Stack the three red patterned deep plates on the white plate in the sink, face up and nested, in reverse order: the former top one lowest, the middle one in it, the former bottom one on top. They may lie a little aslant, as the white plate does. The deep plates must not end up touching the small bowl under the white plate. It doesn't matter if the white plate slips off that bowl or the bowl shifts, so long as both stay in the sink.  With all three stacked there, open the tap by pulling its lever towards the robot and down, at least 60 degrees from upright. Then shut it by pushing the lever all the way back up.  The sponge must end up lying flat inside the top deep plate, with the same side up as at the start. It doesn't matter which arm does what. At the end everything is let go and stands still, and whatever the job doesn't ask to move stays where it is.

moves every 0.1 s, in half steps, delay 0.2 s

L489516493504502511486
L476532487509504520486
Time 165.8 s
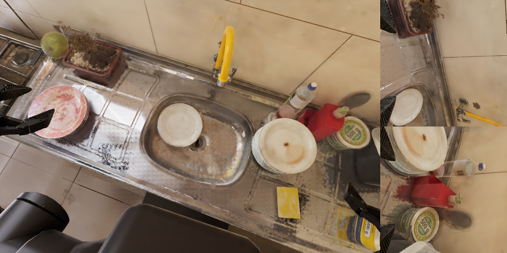C572 R625659263498558582600498505095e559653176 L405631314552558563577499436096e390642215

L461554476513506531475
L451568469517506541480e560492383
L447578464517506543474e563478373
L442584457516506545482
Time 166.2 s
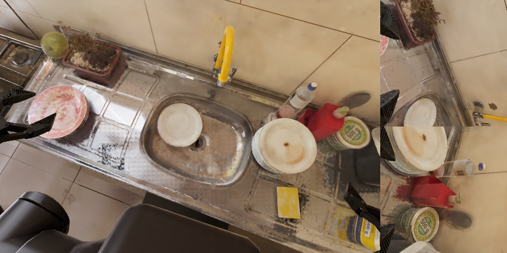C572 R625659263498558582600498505095e559653176 L399639311542560568571525434073e398642203

L444586456516506545475
L447584459516508543482e473350361
L444594446510508545475
L448596444510510545482
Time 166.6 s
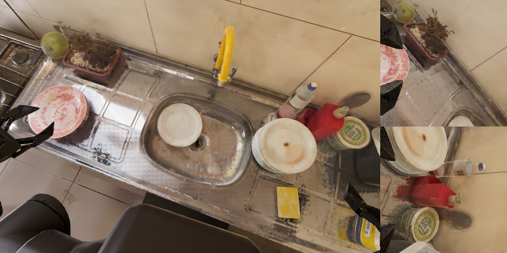C572 R625659263498558582600498505095e559653176 L387652306524559577553559439046e405631180

L450592450512510545474e487424464
L449588452514508544481e488448479
L453582457513508542488
L456578461514508540495
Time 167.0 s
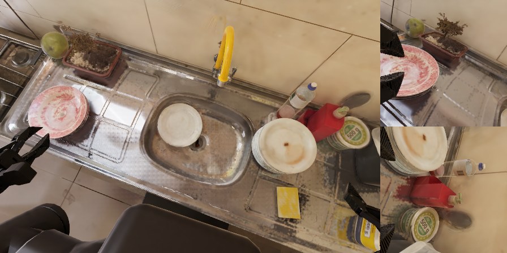C572 R625659263498558582600498505095e559653176 L376669298509554584524580445019e401613168

L465558472513504529500e492492501
L475546479509502520500e482484502
L489526487502504510500
L497514491
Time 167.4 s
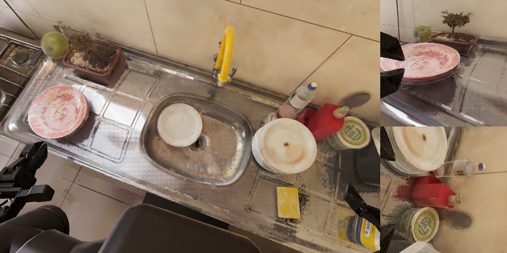C572 R625659263498558582600498505095e559653176 L368680293500546589501589454015e401611168

hold
hold
hold
hold
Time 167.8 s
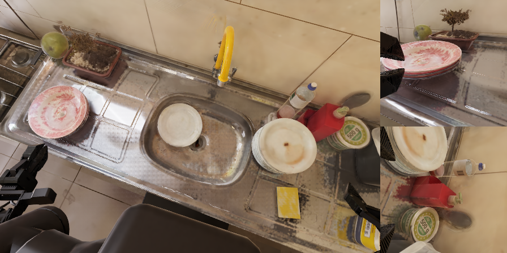C572 R625659263498558582600498505095e559653176 L368682292500547588500588453015e398610169

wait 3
L498520513492500501500
L497540527481500500500
L502536540485500499500e446494534
L504526541491500499500e443488536
L510518528494502500500
L507506521
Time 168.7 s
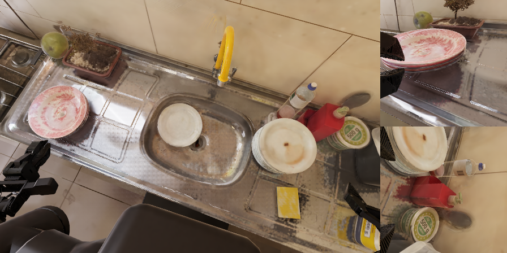C572 R625659263498558582600498505095e559653176 L366689298499557582500582443015e392610173

L505498519e474488518
L503496520e471482519
L507500514
L505500513
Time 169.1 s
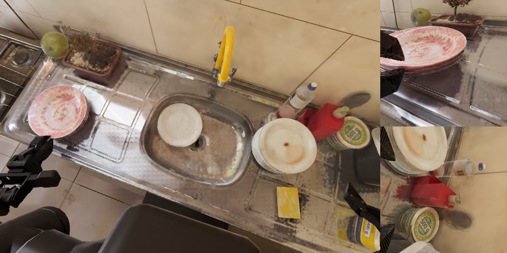C572 R625659263498558582600498505095e559653176 L367690302499558582500582442015e387608177

L505498509501500497486
L505498507501500497486e489492506
L504498505502500499491e491492505
L503500501501502502495
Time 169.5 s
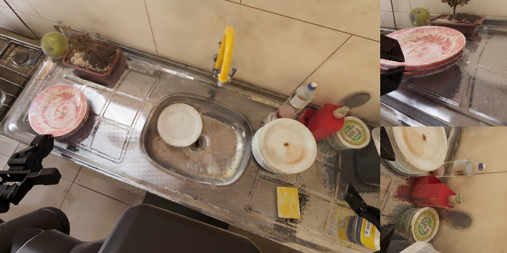C572 R625659263498558582600498505095e559653176 L367690303500557582501582443006e384607178

L503500501500502500495
L503500501500500500495
L503496490504500501495
L503492480511500500495
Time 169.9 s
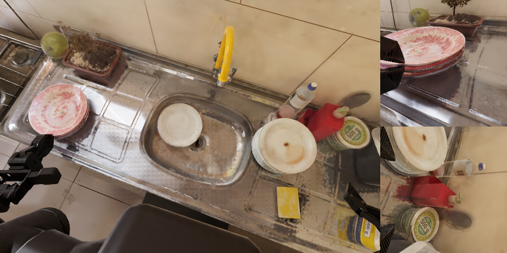C572 R625659263498558582600498505095e559653176 L367690303500557582500582443006e384606178

L499490467513500500495
L495488462511500500496e503466484
L494488466509498501496e494460489
L495494470506500500496
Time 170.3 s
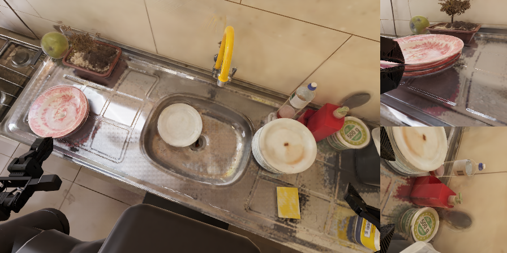C572 R625659263498558582600498505095e559653176 L368687299500549587500587451005e386604176

L499498485504500499514
L497502497500498500514
L496514525498498501512e475500524
L501522549500500500506e464516541
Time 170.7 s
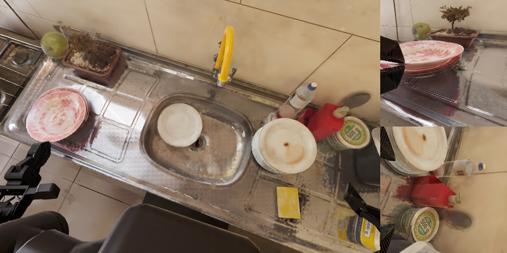C572 R625659263498558582600498505095e559653176 L367686295500547588500588453012e384601176

L507514536500502500484
L500506511500500500483
L498502501500500500489
L499498503502500499495
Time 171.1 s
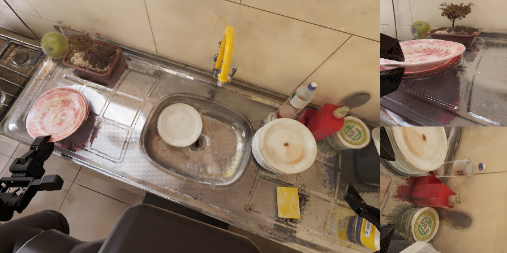C572 R625659263498558582600498505095e559653176 L368689301500548588500588452006e381602179

L498498501502500499495
L498498501501500502495
L499490503
L499482503
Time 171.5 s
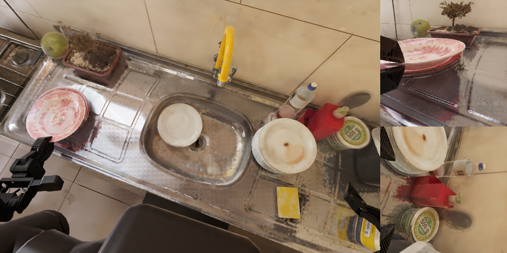C572 R625659263498558582600498505095e559653176 L367689301500547588500588453006e381602179

L499466504
L498454505
L500454506
L499458504e493464498
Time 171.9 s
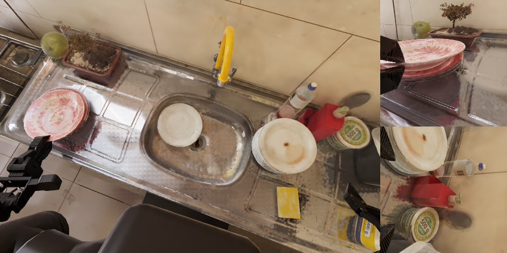C572 R625659263498558582600498505095e559653176 L367684302500548588500588452006e381599178

L501474502e491474503
L501488502
L501494504
L501494504
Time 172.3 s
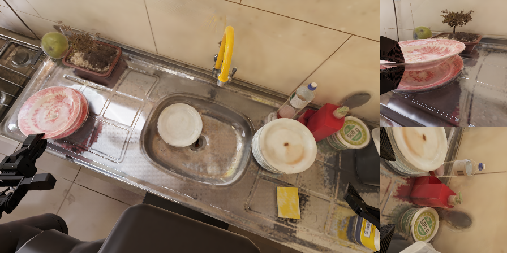C572 R625659263498558582600498505095e559653176 L367680301499548588500588452006e381595178

L501494504
L501496504
hold
hold
hold
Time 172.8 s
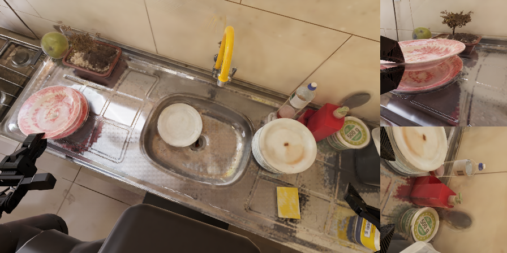C572 R625659263498558582600498505095e559653176 L367679302500547588500588453006e381595177

L519496500502500499495
L535492498
L566490493503502497495
L584492491505504496495
L609494489503506497495e510490488
L619494489504508499495e502488495
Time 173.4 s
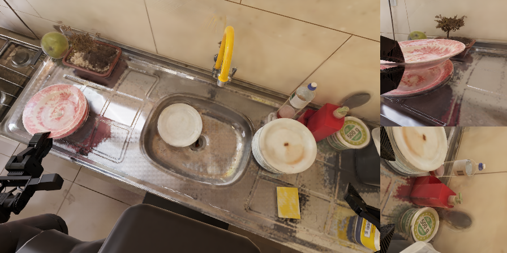C572 R625659263498558582600498505095e559653176 L378677301501545589499589455006e383595175

L635500490502516499495
L635506490500518500495
L631512493498522501495
L635516496498524501495e480526526
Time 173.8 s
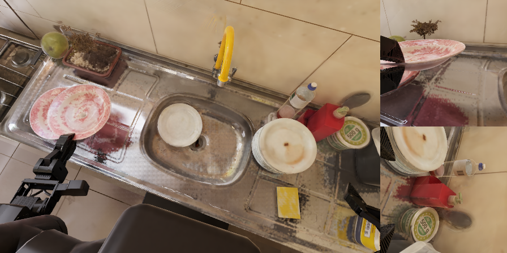C572 R625659263498558582600498505095e559653176 L403676299508543590493590457006e384596175

L632522499496526501495e473536537
L633526499494530502495
L629532505495532504495
L627536510495532504495
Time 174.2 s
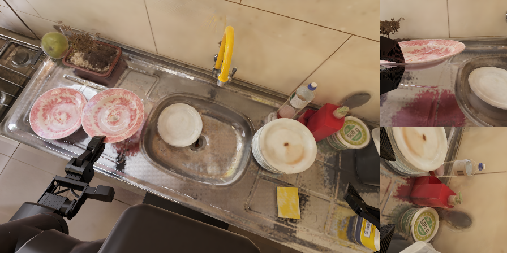C572 R625659263498558582600498505095e559653176 L429681299524547585482588457006e381603180

L622544515495534504495
L619548519495534504495
L611554524498532505495
L605558526501530504495
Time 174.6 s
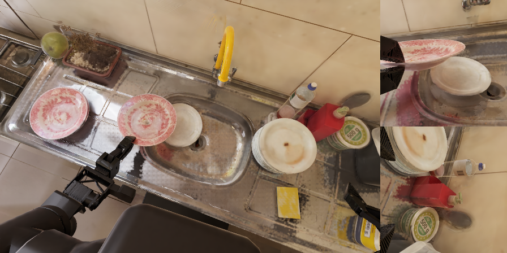C572 R625659263498558582600498505095e559653176 L453691300541552575468585459006e379617191

L583556525503522503495
L566554523505516502495
L542542517507508502495
L528530513506504500495
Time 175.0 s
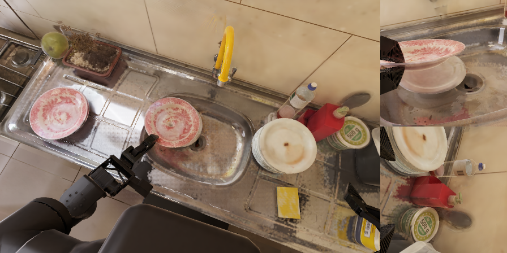C572 R625659263498558582600498505095e559653176 L469703305552552568459584466006e382630203

L517516507504502499514
L510504503502500499508
L506506498495500504506
L502514495490500508500
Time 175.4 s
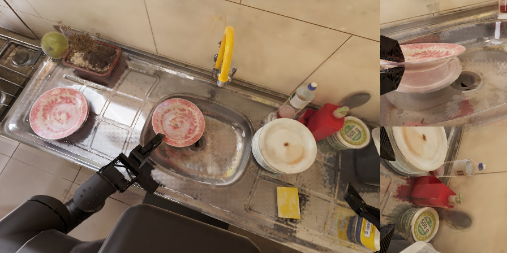C572 R625659263498558582600498505095e559653176 L473706307553549569458586470013e385635206

L502516495490500508500
L501522491490498508500
L500526489490498508500
L500526489490500508500
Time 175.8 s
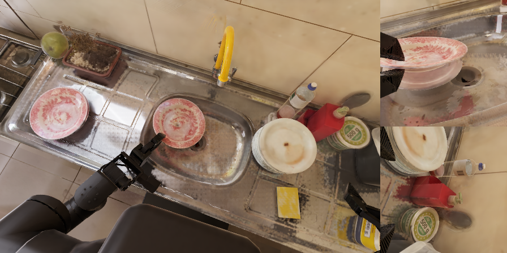C572 R625659263498558582600498505095e559653176 L472708306550556567454582465014e385636206

L495512487494500506500
L492500484
L487494477
L482494474
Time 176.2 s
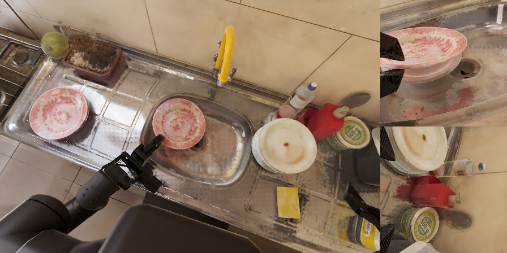C572 R625659263498558582600498505095e559653176 L471710305547560565451579462014e385635206

L484490472
L483488470
L480482469
L478476468
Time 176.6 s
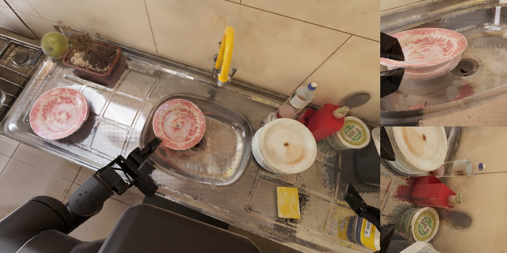C572 R625659263498558582600498505095e559653176 L468707301547560565451579462014e382631203

L485488476
L495504485
L497508492
L499508492
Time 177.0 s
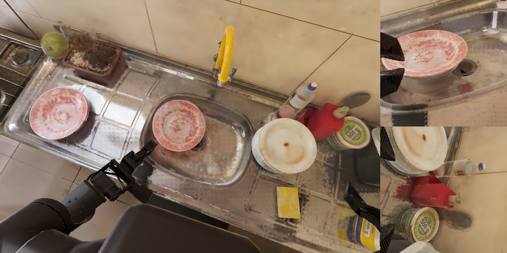C572 R625659263498558582600498505095e559653176 L465703298547560565451578462014e379626201

L499508492
L500508494
L498506494
L499504496
L499504498
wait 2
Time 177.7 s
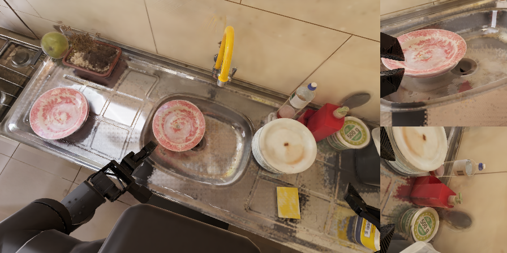C572 R625659263498558582600498505095e559653176 L465703297547561564451578461014e379626201

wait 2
L474492499501494497500
L451482499501490497500
L416472496503484497500
L397464497504480494500
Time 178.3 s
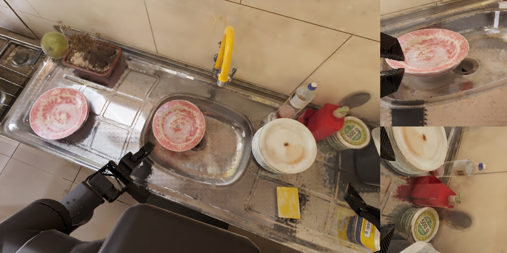C572 R625659263498558582600498505095e559653176 L461702297545561566453579459014e378622198

L380468492503476497500
L376466493503476497500
L374468492502476495500
L372470493503476497500
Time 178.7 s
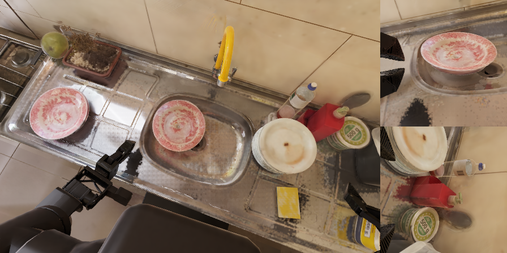C572 R625659263498558582600498505095e559653176 L438695296536556574465582455014e374608191

L372476493503474497500
L372478493503474497500
L368484494503474497500
L368486494505476496500
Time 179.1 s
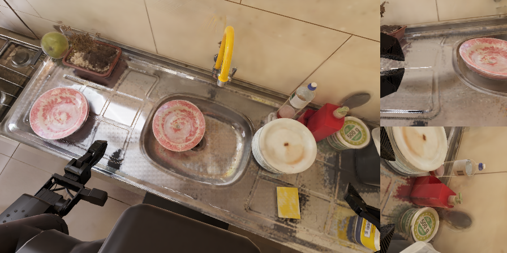C572 R625659263498558582600498505095e559653176 L413689296525553581478585452014e375596185

L369488496506476498500
L368492494503474497500
L377494495505476496500
L382496496505476496500
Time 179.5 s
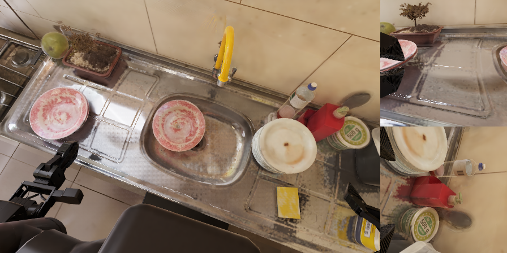C572 R625659263498558582600498505095e559653176 L387687295511549586491587451014e376590182

L408498497503482497500
L433496503504488499500
L465496504502494499500
L489496504
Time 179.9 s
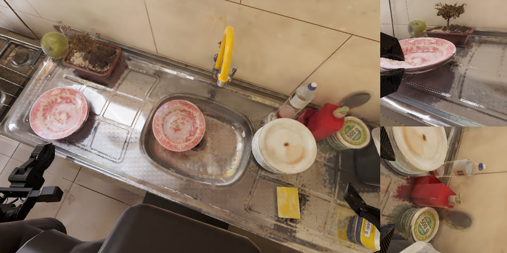C572 R625659263498558582600498505095e559653176 L368687293501548588500588452014e377590181

L501496504
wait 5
L501516508490500502500
L501532515481500500500
L504524524485500499500
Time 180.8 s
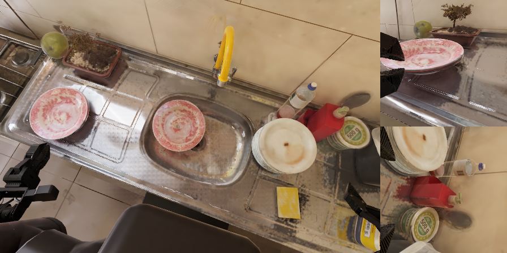C572 R625659263498558582600498505095e559653176 L366688294500550586500586450014e376590182

L504518528489500500500
L503508526
L502500525
L500500519
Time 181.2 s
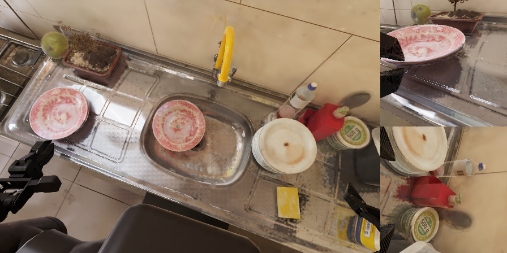C572 R625659263498558582600498505095e559653176 L367693299500558582500582442014e373591186

L500500517
L498498513
L498498513
L498498511503500501486
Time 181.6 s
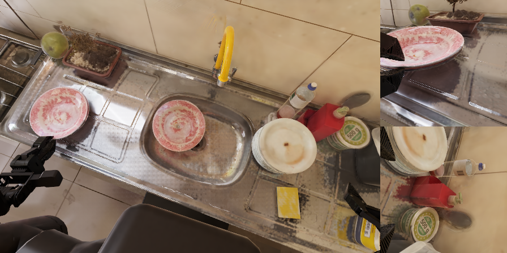C572 R625659263498558582600498505095e559653176 L367693302500558581500581442014e372593188

L500498506502500499486
L499498503500500500492
L501498502500500500495
L498498501500500500495
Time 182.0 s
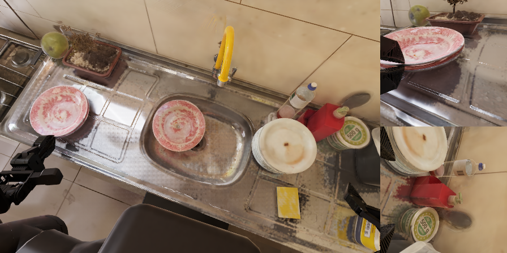C572 R625659263498558582600498505095e559653176 L367692303500558582500582442006e372593188

L500500500500500500495
L499496492504500501495
L500494483509500501495
L499492473511500500495
L499488467513500500496
L497490469510498498496
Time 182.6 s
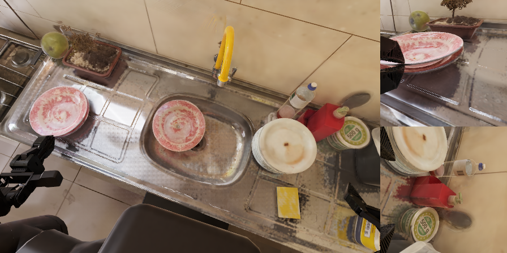C572 R625659263498558582600498505095e559653176 L367690301500552585499585448005e373593186

L497494474506498500496
L498498488504500501514
L497502497500500500514
L498514524500500500512
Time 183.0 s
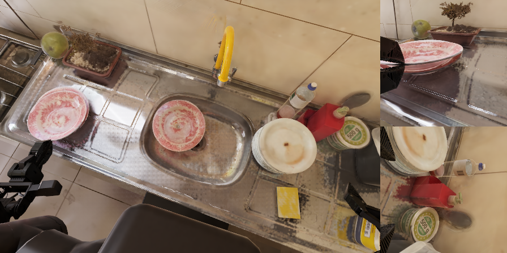C572 R625659263498558582600498505095e559653176 L367688297500547588500588453005e375593184

L500524547500500500506
L502516535500500500484
L502504512500500500483
L499504498499498498489
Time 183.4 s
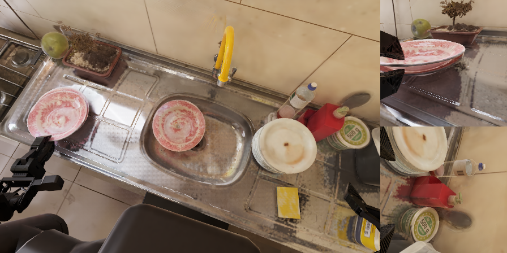C572 R625659263498558582600498505095e559653176 L367691303500547588499588453012e374596186

L500500500502498499495
L500498500500500500495
L498498501500500500495
L498490501
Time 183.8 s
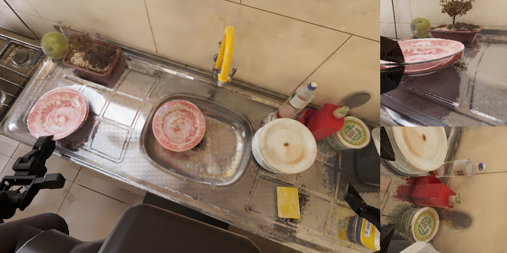C572 R625659263498558582600498505095e559653176 L367692303500547588500588453006e374597187

L500482500
L501468504
L502456506
L500454506
